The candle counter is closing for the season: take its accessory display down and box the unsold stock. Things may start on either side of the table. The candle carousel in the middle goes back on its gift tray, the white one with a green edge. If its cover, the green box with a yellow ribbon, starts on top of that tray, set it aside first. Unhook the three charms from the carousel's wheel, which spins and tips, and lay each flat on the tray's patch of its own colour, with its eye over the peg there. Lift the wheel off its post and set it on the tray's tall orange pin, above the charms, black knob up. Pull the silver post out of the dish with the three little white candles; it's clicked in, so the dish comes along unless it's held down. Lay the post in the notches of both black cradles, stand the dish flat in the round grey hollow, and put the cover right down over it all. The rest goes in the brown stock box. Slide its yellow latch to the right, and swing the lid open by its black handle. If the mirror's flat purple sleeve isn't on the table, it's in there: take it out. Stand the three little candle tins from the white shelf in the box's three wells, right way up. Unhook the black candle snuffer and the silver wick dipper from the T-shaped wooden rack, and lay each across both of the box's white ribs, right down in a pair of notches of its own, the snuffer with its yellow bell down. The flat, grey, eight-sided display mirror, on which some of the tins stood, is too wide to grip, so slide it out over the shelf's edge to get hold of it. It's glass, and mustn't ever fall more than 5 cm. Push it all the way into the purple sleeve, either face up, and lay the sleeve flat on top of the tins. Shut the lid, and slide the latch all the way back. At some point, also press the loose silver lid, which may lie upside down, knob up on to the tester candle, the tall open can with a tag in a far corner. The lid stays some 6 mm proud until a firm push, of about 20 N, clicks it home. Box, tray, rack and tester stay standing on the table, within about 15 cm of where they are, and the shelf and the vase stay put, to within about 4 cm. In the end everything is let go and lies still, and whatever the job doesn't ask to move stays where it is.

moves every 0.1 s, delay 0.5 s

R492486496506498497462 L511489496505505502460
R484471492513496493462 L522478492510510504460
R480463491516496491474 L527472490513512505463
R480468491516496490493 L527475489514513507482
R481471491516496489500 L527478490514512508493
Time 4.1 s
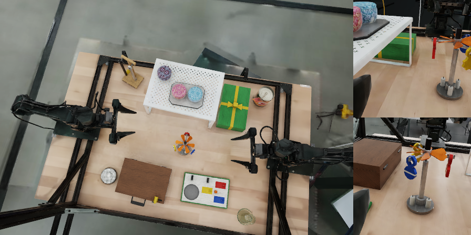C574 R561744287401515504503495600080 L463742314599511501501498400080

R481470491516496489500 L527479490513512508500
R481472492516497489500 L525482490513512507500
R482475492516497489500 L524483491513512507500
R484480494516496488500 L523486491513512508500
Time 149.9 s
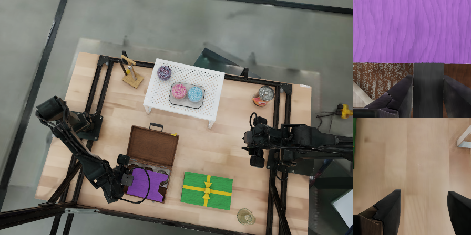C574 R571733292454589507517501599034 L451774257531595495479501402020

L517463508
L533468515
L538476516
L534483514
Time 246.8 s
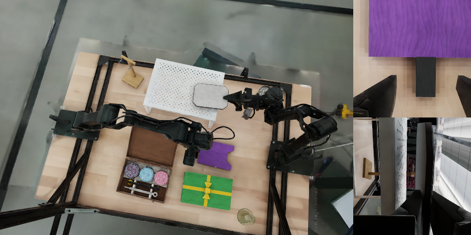C574 R555740343401500511500400501005 L528774293533594494479501402043

R500498500 L501504499500501501500
R499497500 L501504499
L501503499
hold
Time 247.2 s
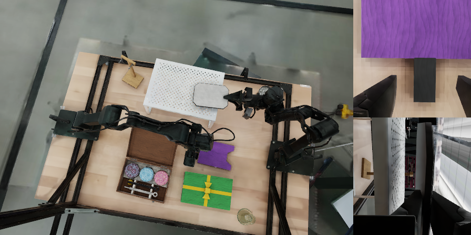C574 R555739343401500511500400501005 L528777292532595494479501402043

hold
hold
hold
hold
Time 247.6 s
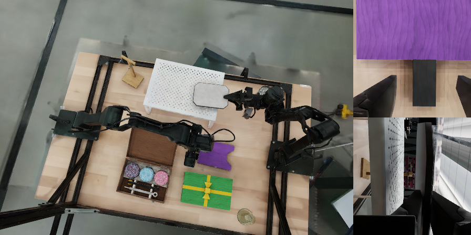C574 R554738343401500511500400501005 L529779292531595494479501402043

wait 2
L500505500
L500509499
L500511500
L500508501
L500506500
L500505500
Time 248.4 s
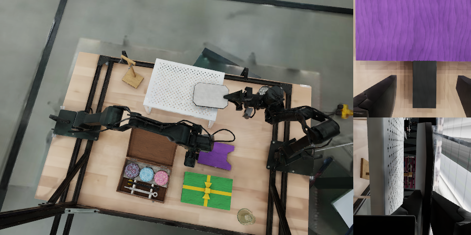C574 R554738343401500511500400501005 L529779292531595494479501402043

L500506500
L500506500
L500506500
L500506501
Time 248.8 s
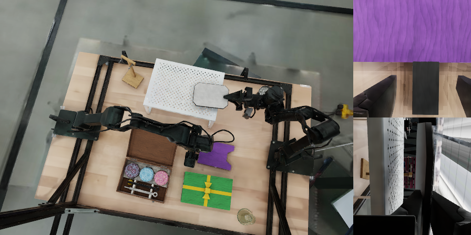C574 R554738343401500511500400501005 L529782292531595494479501402043

L499505500
L499503501
hold
hold
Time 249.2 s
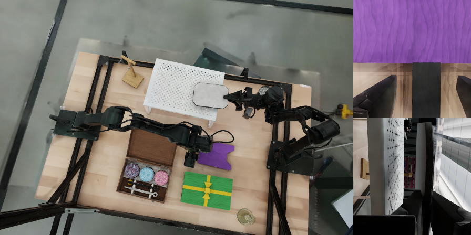C574 R554738342401500511500400501005 L529784292531595494479501402043

hold
L500500500500500500460
L500500500500500500460
L500500500500500500472
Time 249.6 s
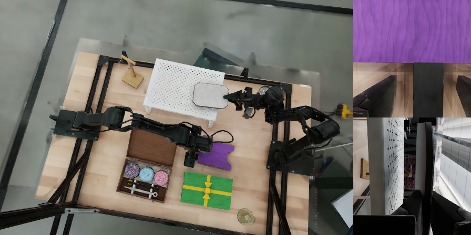C574 R554738343401500511500400501005 L529785292531595494479501402043

L501500500500500500481
L500500500500500500482
L500500500500500500482
L499482500
L499464500
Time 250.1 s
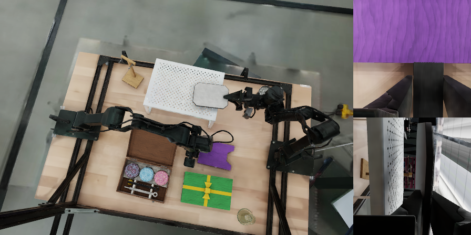C574 R554738343401500511500400501005 L529785292531595494479501402020

L498450502
L496445504
L486450513
L478454521500499500490
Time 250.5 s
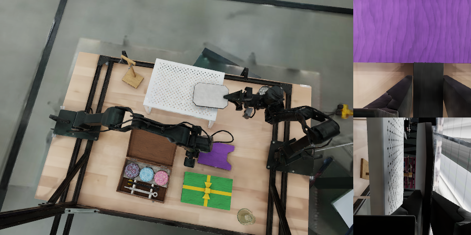C574 R554738343401500511500400501005 L529784292531595494479501402020

L474459525
L473461527501498500490
L471463528
L470465530500498500490
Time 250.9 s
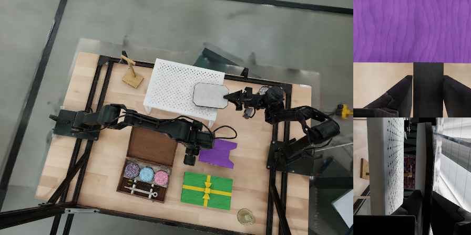C574 R554738342401500511500400501005 L526763294531595494479501402020

L472472528
L476478524
L477482522500499501490
L477484523
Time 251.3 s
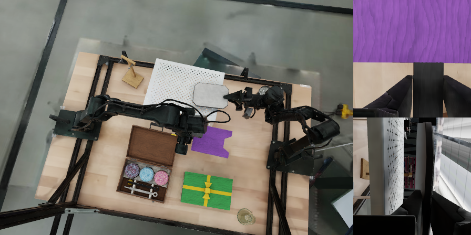C574 R554738342401500511500400501005 L516746304531595495481501402020

L476487525501498500490
L476488525
L475491524
L474492524500499500490
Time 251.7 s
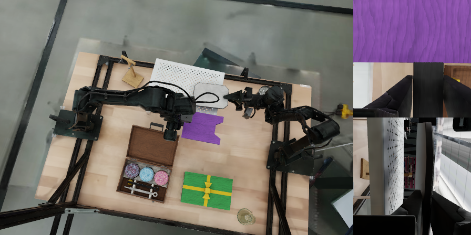C574 R554738342401500511500400501005 L506736315531595495482501402020

L474494525
L475499526500498500490
L474503527
L474505526
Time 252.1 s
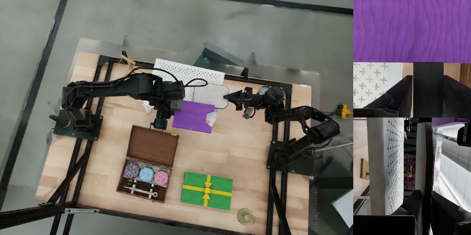C574 R554738343401500511500400501005 L496731325531595496485501401020

L476508525500499500490
L477512524
L478513522500499500490
L486508514
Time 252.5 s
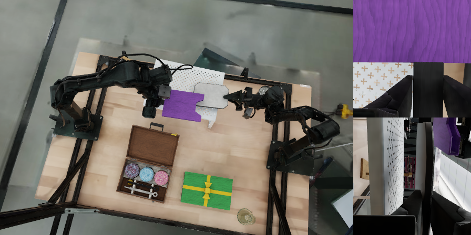C574 R554738343401500511500400501005 L487730334531595497487501401020

L492510511
L496512512500499500490
L495512512
L496509510
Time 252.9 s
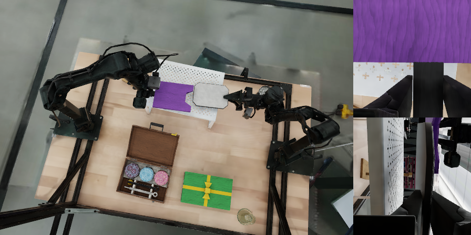C574 R554738343401500511500400501005 L477733344531595497488501401020

L498505506
L503503501
L507503499
L507502499
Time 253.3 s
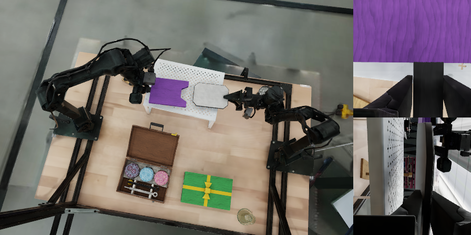C574 R554738343401500511500400501005 L473738350531595497490501401020

L506502500
L505501499
L505501500
L505501500
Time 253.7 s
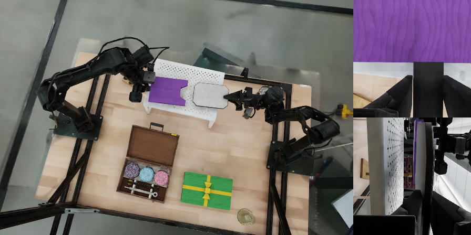C574 R554738343401500511500400501005 L473740351531595497489500401020

L505501500
L503500500
hold
hold
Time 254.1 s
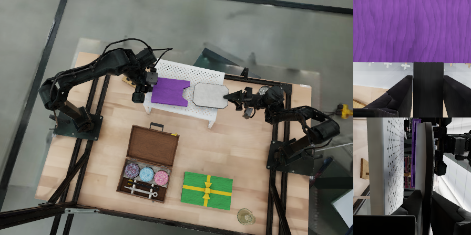C574 R554738343401500511500400501005 L475741351531595497489500401020

hold
L503498500
L506496501
L508496501
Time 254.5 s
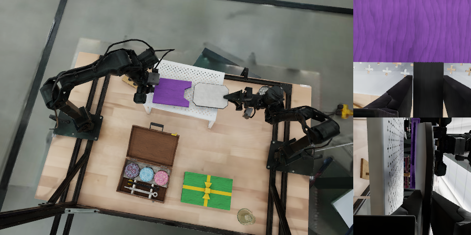C574 R554738343401500511500400501005 L476741351531595497489500401020

L508498501
L506500499
L503499500
L503499500
L504499500
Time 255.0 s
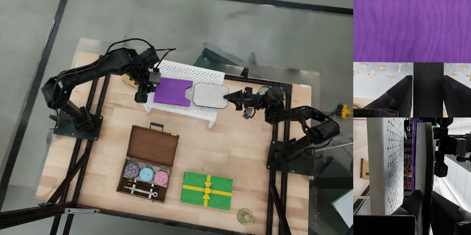C574 R554738343401500511500400501005 L478740351532595497489501401020

L505499500
L505500499
L503500499
hold
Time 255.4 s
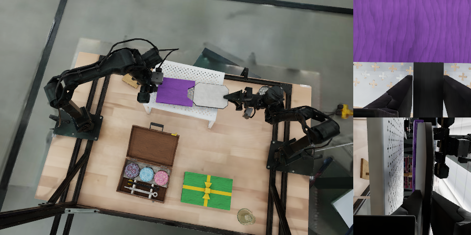C574 R554738343401500511500400501005 L480740351531595497489501401020

hold
hold
hold
hold
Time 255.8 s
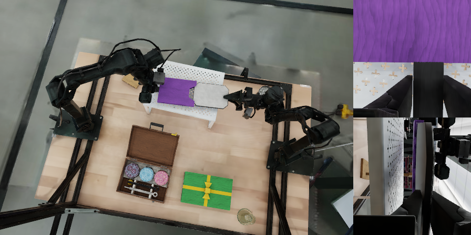C574 R554738343401500511500400501005 L482740351531595497489501401020

R497500501 L509499499
R494500501 L518499498
R492499501 L522499497
R491500501 L522500497
R491500502 L522500497
R492500502 L521499498
R492499502 L521499498
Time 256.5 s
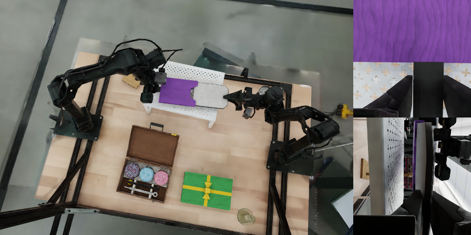C574 R553738343401500511500400501005 L485740350531595497489501401020

R492499501 L521499497
R492499501 L520499497
R494500501 L517499498
R495500501 L513499498
